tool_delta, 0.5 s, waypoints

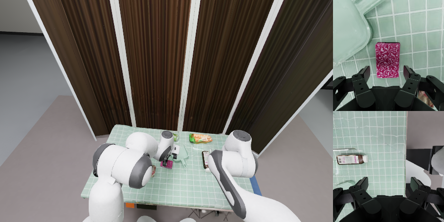R 324 832 352, 1 100 -2, -8 -2 -100, 85. L 29 1081 533, 0 100 -1, -19 -1 -98, 66. Camera 1142, 2 72 70, 100 -3 0

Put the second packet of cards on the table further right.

L510501509500500500499
